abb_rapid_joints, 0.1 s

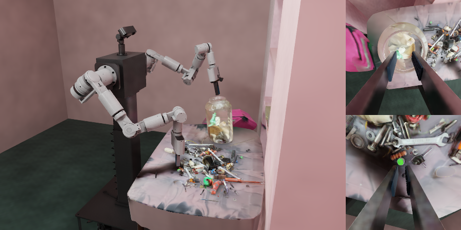R joints -49 86 57 -74 25 107 -2, 440 -208 56, 0 0 -100, 54 -84 0, 13. L joints -152 -81 126 -92 -42 121 -47, 542 332 342, 25 -7 -97, -2 -100 7, 30. Camera 950 -1676 919, -32 88 -34, 94 34 0
T_ROB_R: MoveAbsJ [-48.9,85.5,57.5,-73.6,25.1,106.6,-2.0], vmax, fine, tool0;
T_ROB_R: g_MoveTo 13.2;
T_ROB_L: MoveAbsJ [-152.2,-81.3,126.3,-92.3,-42.3,121.3,-47.3], vmax, fine, tool0;
T_ROB_L: g_MoveTo 29.6;

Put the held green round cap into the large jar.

T_ROB_R: MoveAbsJ [-49.2,85.6,56.9,-72.9,25.2,105.6,-3.3], vmax, fine, tool0;
T_ROB_R: g_MoveTo 14.1;
T_ROB_L: g_MoveTo 27.9;
